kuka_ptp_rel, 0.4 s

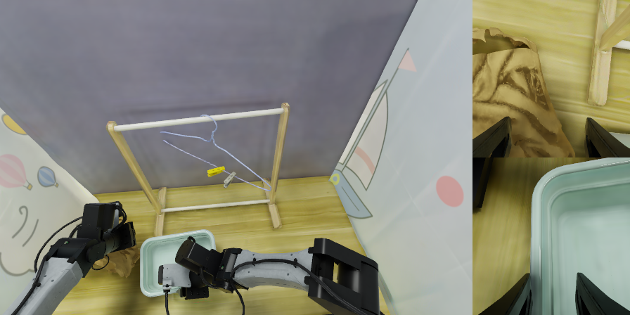R joints 68 103 60 -8 -13 -23, 135 121 80, 2 66 -75, 99 7 9, 37. L joints -8 64 42 -38 -9 -16, 275 298 125, 52 9 -85, 17 -98 0, 59. Camera -46 -44 839, 64 -3 -77, -8 -100 -3

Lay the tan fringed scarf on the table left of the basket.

R: PTP_REL {A1 0.00, A2 -1.06, A3 1.02, A4 -1.66, A5 -0.12, A6 0.00}
R: GRIP(38.0)
L: PTP_REL {A1 -0.80, A2 -1.63, A3 0.96, A4 -2.69, A5 -0.41, A6 -0.74}
L: GRIP(60.1)
